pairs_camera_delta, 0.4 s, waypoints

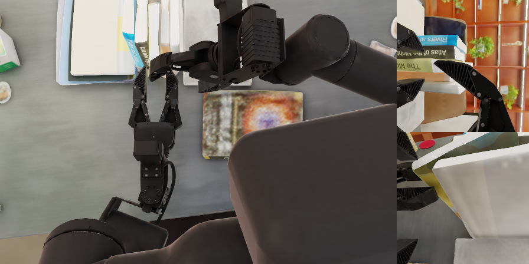R -50 -97 763, -60 17 78, 80 13 59, 108. L -84 -120 760, 0 -98 19, 100 0 0, 41. Camera 893, 0 -16 -99

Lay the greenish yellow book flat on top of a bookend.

R: position x=+9 y=+13 z=+15 rotation rx=-0.4 ry=+2.4 rz=+0.5 | L: position x=+0 y=-5 z=+2 rotation rx=-0.2 ry=+0.1 rz=+0.0 grip=-1
